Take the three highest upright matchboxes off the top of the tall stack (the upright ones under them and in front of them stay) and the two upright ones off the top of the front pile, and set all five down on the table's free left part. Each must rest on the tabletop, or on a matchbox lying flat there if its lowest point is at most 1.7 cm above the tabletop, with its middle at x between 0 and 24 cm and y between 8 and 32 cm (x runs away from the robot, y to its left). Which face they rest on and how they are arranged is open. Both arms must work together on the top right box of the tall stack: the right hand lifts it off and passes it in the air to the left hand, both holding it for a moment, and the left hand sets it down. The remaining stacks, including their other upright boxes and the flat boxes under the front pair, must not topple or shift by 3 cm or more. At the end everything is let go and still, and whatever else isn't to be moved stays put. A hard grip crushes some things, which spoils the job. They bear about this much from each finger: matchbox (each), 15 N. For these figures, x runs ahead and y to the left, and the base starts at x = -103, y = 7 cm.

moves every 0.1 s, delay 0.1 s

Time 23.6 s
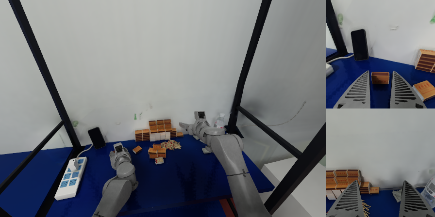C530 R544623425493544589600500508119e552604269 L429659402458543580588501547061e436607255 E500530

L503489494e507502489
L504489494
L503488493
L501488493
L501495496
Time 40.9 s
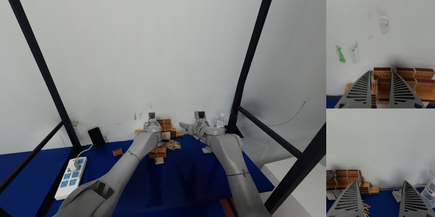C530 R544623425493544589600500508119e552604269 L480636444486545589599501515054e445590297 E500530

L503497502501501499491
L502498501500500500495
L501499501
L501499501
L501499501
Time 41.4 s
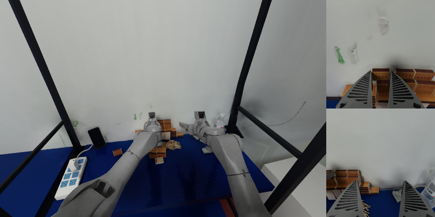C530 R544623425493544589600500508119e552604269 L480636445487544589599500514048e445590297 E500530

L501493500
L501487499
L501484499
L500490499
L498492495
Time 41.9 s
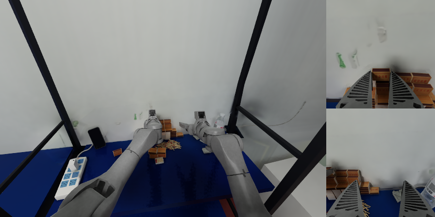C530 R544623425493544589600500508119e552604269 L481631444487544589599501514048e445590297 E500530

L496492491
L495493488
L494495488
L494494488
L495494487
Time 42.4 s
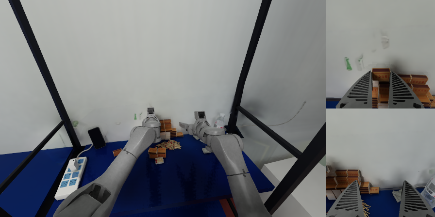C530 R544623425493544589600500508119e552604269 L479626441487544589599500514048e443592294 E500530

L495494487
L496497490
L498500495
L499503498
L499503499e503503496
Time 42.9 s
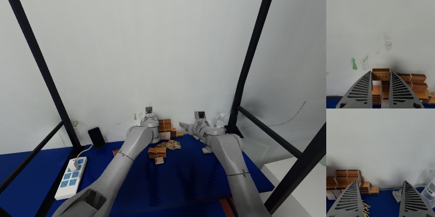C530 R544623425493544589600500508119e552604269 L477623437487544589599500514048e441594291 E500530

L499502499e503503496
L502503498
hold
hold
L497504496e499504494
L487513489500498498500e496510484
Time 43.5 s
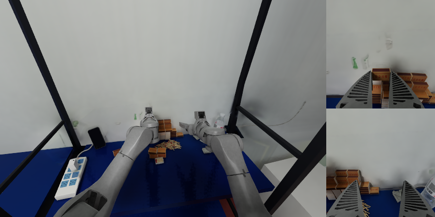C530 R544623425493544589600500508119e552604269 L477624437487544589599500514048e442594291 E500530

L473526477500496497500e493517469
L459537465500494497500e490523455
L448544453499493497500e488524443
L440545444499492498500e487522434
L436542438499492500500e487517430
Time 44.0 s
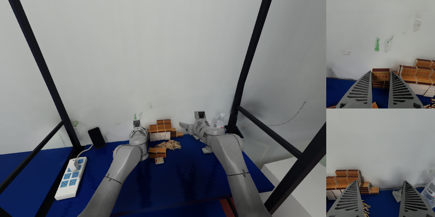C530 R544623425493544589600500508119e552604269 L459638422482545588597495523048e437603271 E500530

L436536435499492501500e487510429
L440526436499493503500e488504433
L449517443499495504500e490499441
L462511455500497504500e492497454
L477506472500498503500e495497471
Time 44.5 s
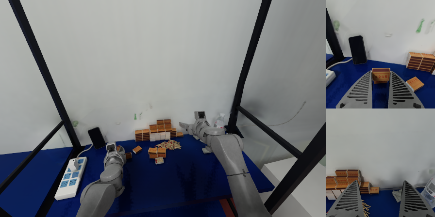C530 R544623425493544589600500508119e552604269 L429650394470544585594498534048e431607241 E500530

L490503487e498498488
L495499497
L496498500
L497497500
L497497500
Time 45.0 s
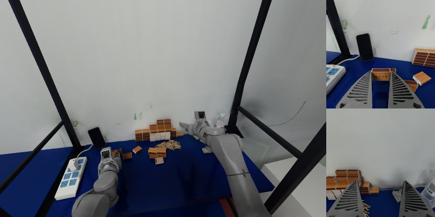C530 R544623425493544589600500508119e552604269 L426652389469544584594500535048e430606235 E500530

L497498500
L497499500
hold
hold
hold
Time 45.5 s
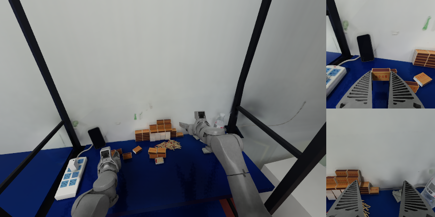C530 R544623425493544589600500508119e552604269 L425651389468544584594500535048e430606235 E500530

hold
L500506500
L500512500
L501516500
L503515501
L503515501
L503514502
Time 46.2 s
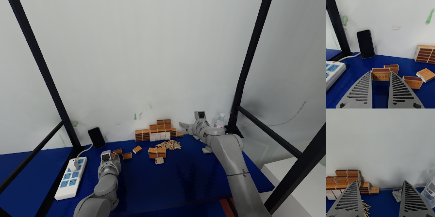C530 R544623425493544589600500508119e552604269 L424657388468544584593501536048e430606235 E500530

L503513502
L503508502
L503504502
L503501502500500499532
L503500502500500499532
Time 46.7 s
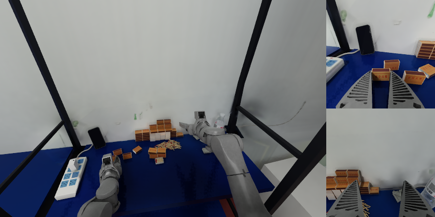C530 R544623425493544589600500508119e552604269 L424663388468544584593501536048e430606236 E500530

L502500501500500499518
L502500501
L502500501
L502500501
hold
L502494499
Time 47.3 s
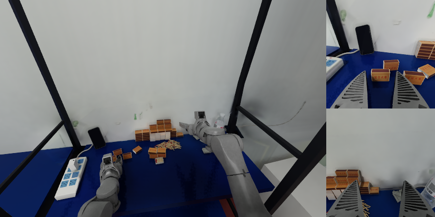C530 R544623425493544589600500508119e552604269 L425663389468544584593500536078e431607236 E500530

L502488497
L501486495
L500488494
L500488494
L500488494
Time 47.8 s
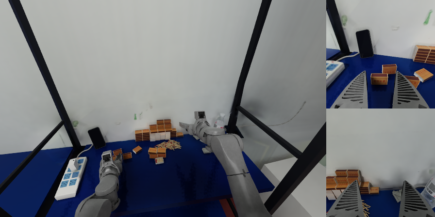C530 R544623425493544589600500508119e552604269 L426656388468544584594499535078e431606235 E500530

L501487494
L500489495
L500496496
L499500497
L499502498
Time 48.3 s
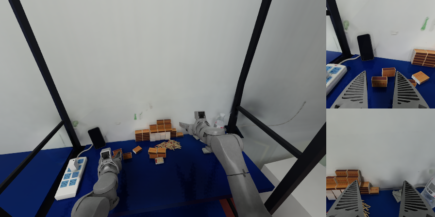C530 R544623425493544589600500508119e552604269 L426651387468544584594499535078e430606233 E500530

L499501498
L499501498
L499502498
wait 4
L505501504e501501504
L519502517500502498500e504503517
L540501536501504495500e508505536
L558498552501505494500e511504553
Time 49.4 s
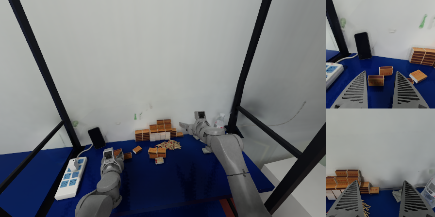C530 R544623425493544589600500508119e552604269 L429653388469545584594499535078e431607235 E500530

L570490563501506495500e515500567
L578478570502508496500e517494576
L580469571502509498500e518485579
L576461568502509501500e518477579
L567455563502508503500e518470574
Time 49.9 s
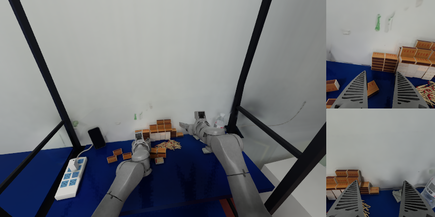C530 R544623425493544589600500508119e552604269 L470649418485548587597492521078e439604270 E500530

L554452555503507505500e517466565
L541454544503506506500e514467552
L528462533503504505500e511472539
L516474521502502503500e507481524
L506486510e504491511
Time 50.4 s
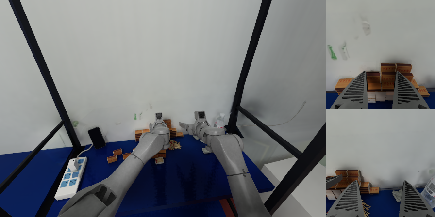C530 R544623425493544589600500508119e552604269 L492633439490545589599500511078e446591296 E500530

L503493504
L503497501
L503497501
L502498501
L502498501
L502498500
L501498500
hold
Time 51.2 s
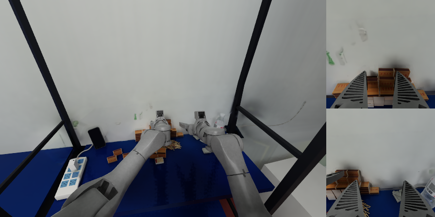C530 R544623425493544589600500508119e552604269 L493630440490544589599500511078e447589298 E500530

hold
L501501502
L501503504
L500503505
L499502505
L500501504
L500501503
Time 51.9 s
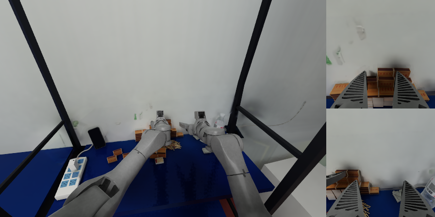C530 R544623425493544589600500508119e552604269 L493632442491544589599500510078e448588299 E500530

L500501503
L499502503e506501499
L500501503e506501499
L501505501
L500505501
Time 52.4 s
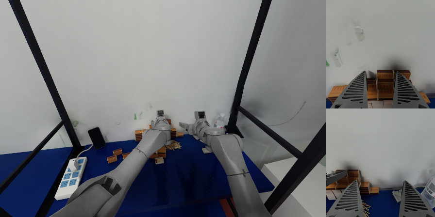C530 R544623425493544589600500508119e552604269 L494632443491544589599500510078e450588300 E500530

L498501501
L498499502
L498500503
L498500504
L499500503
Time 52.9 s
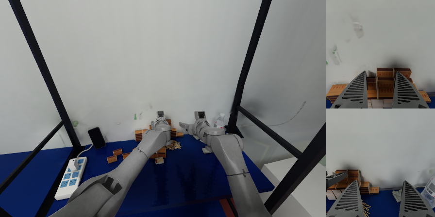C530 R544623425493544589600500508119e552604269 L494634444491544589599500510078e450587300 E500530

L499500503
L498500503
L498500504
L499500503
L499499502
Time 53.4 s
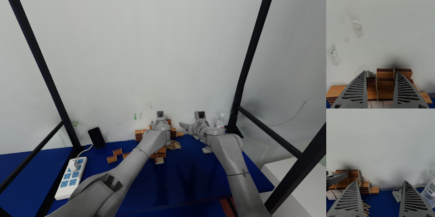C530 R544623425493544589600500508119e552604269 L493634445491544589599500510078e450586301 E500530

L499498501
hold
hold
L499499501
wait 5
L500501501
hold
hold
hold
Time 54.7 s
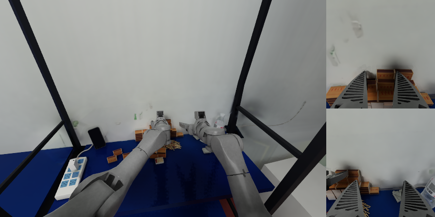C530 R544623425493544589600500508119e552604269 L493634446491544589599500511078e451586301 E500530

hold
hold
L500500500500500501478
L500500500500500501478
L498500500500499500489
L497500500
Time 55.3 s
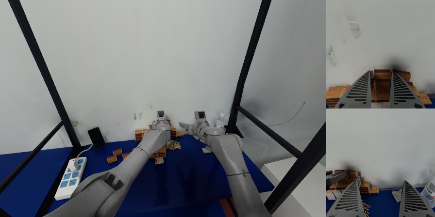C530 R544623425493544589600500508119e552604269 L494634446491544589599500510055e451586302 E500530

hold
hold
hold
hold
hold
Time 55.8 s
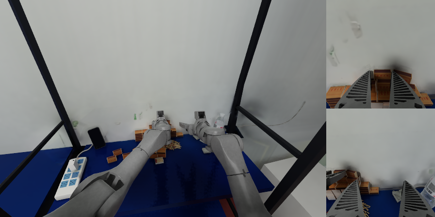C530 R544623425493544589600500508119e552604269 L493634446490544589599500511055e451586302 E500530

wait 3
L502500499500498500500
L503501499500496500500
L504501501
L503502503
L502502504
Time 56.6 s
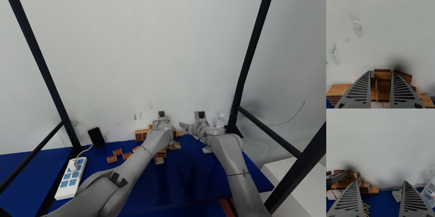C530 R542625421492544589600500509119e550606265 L491637441486544589599500515055e452587298 E500530

L502502506
R500502501 L501502506501501500491
R500502501 L501502505501501500491
R500502501 L499502505500500501495
R500502501 L499502502e501497504
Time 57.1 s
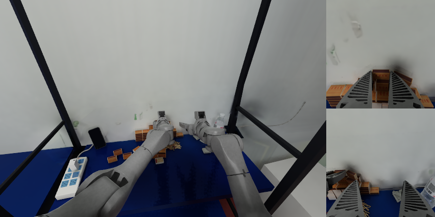C530 R542624421492544590600500509119e550606265 L492637442487543589599500515047e452586299 E500530

R500502501
R500502501
R500502501 L501496500
L502491499
L502488499
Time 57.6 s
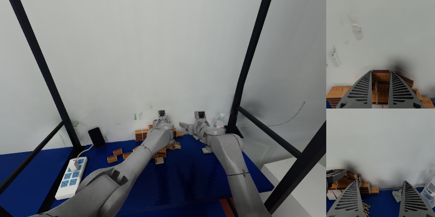C530 R542624421492544590600500509119e550606265 L491635443486543589599501515047e452586299 E500530

L501494498
L499497494
L497497490
L496496489
L496497488
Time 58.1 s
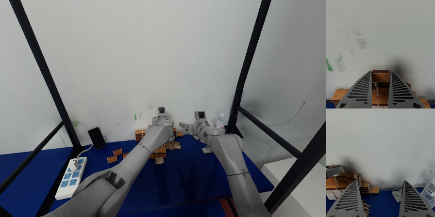C530 R542625421492544590600500509119e550606265 L490629441486543589599501515047e450588297 E500530

L497497488
L497497488e499513487
L496497488e501514486
L502500490
L503503495
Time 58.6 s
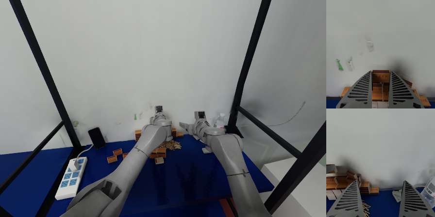C530 R542625421492544590600500509119e550606265 L488625435486543589599501515047e448592292 E500530

L501503498
L501503499
L501503500
L500503500
L500503500
L500503500
L501503500
L501502500
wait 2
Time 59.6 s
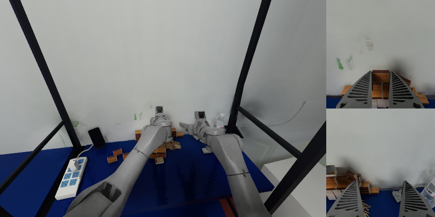C530 R542625421492544590600500509119e550606265 L488625434486543589599501515047e448594290 E500530

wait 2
L499504499500501499500e498504497
L495511495500501496500e495511488
L487521488500502494500e492519475
L478529480500502492500e489527461
L467536470500501491500e487530448
L456538460501501493500e486530436
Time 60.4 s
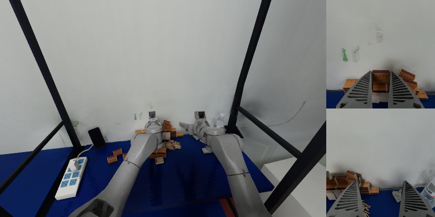C530 R542625421492544590600500509119e550606265 L483630431492543590599492512047e446600282 E500530

L444537450501501495500e484526426
L435535440e484520420
L431530433500501502500e484511417
L433525428499503505500e485502417
L438518427499504507500e486495422
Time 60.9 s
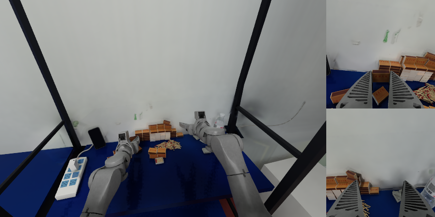C530 R542625421492544590600500509119e550606265 L449645403496541591599486510047e437610243 E500530

L448512431498504508500e488489430
L461506440497504508500e491486443
L473502454497504507500e493487458
L486502471498503504500e496491475
L496503488e498496490
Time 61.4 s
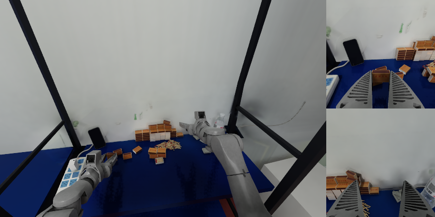C530 R542625421492544590600500509119e550606265 L426648375497543590600499504047e432606214 E500530

L500501498
hold
hold
hold
hold
hold
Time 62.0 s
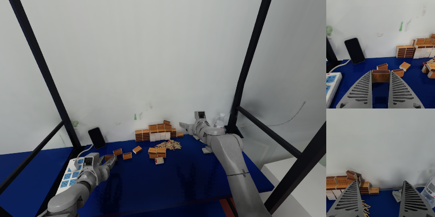C530 R542625421492544590600500509119e550606265 L426648373497544590600500503047e432605212 E500530

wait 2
L500507501
L500513501
L500517500
L501517501
L502515501
L502514502
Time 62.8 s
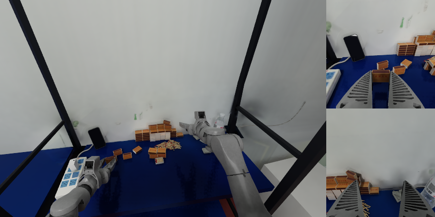C530 R542625421492544590600500509119e550606265 L425654373497543590600500503047e432605212 E500530

L501514502
L501515502
L501515502
L501513503
L502508503
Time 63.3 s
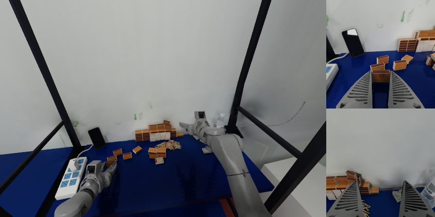C530 R542625421492544590600500509119e550606265 L425661373497544590600500503047e432605213 E500530

L502505502
L501504502
L501503502500499500510
L501502502500499500510
L501501502500500500506
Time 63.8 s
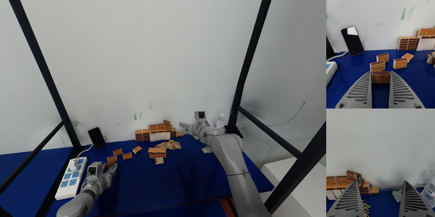C530 R542625421492544590600500509119e550606265 L425663373497544590600500503050e432606213 E500530

hold
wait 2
L501495500
L501489498
L500487496
L500489495
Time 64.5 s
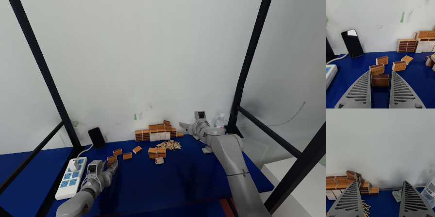C530 R542625421492544590600500509119e550606265 L426660374497543590600500503055e432606213 E500530

L500488495
L500488495
L499493496
L500499497
L500502498
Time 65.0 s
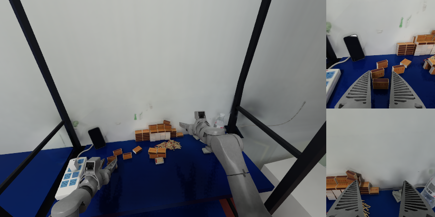C530 R542625421492544590600500509119e550606265 L426653372497543590600501503055e432605211 E500530

L500503498
L501503499
L501502499
L500502499
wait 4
R495500503e499500502
R480499511501499502500e496497508
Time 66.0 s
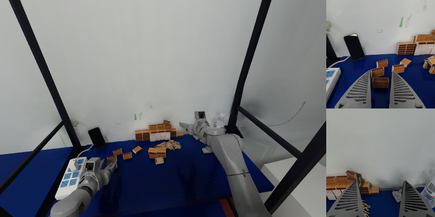C530 R542625421492544590600500509119e550606265 L426654372497543590600500503055e432605211 E500530

R458497520502499503500e492493515
R443495525502500504500e487490521
R437495527502501504500e485486526
R438497526501504503500e483483528
R446501521500506502500e483480529
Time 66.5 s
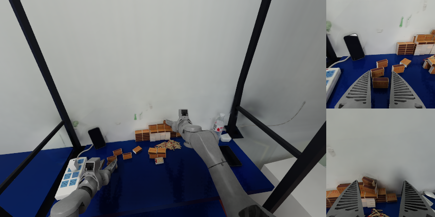C530 R517626431491542590600505508119e545601273 L426654372497543590600500503055e432605211 E500530

R459504516499508501500e483479528
R475507511498510499500e485479526
R490508507498512497500e486479523
R502506505498512496500e488481520
R507503503498509496500e491485515
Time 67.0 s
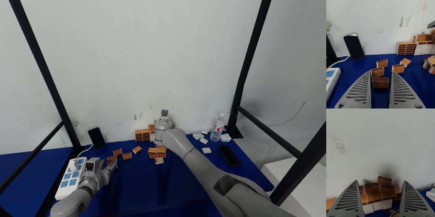C530 R503632435506546588600503491119e538593284 L426654372497543590600500503055e432605211 E500530

R507499503499506497500e495491510
R502499502e498496505
R499498502
R498498501
R498499500
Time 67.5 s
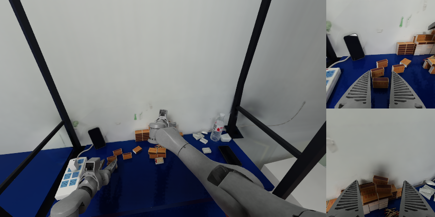C530 R505633435515547587599500484119e536589288 L426654372497543590600500503055e432605211 E500530

hold
hold
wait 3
R500501502500500500460
R501503504500500500460
R501504504500500500460
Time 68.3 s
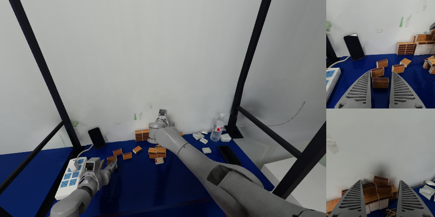C530 R505633436515547587599500483087e536588288 L426654372497543590600500503055e432605211 E500530

R500504504500499500481
R500504504500499500490
R502504504
R502503503
R501502503e494499498
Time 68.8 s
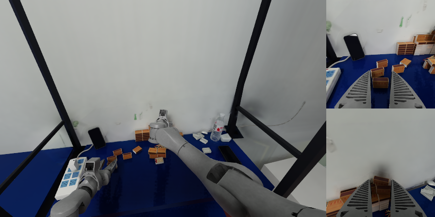C530 R505634437514547587599500484055e535588289 L426654372497543590600500503055e432605211 E500530

R501503503e494499498
R500509499
R502509500
R503507501
R503505503
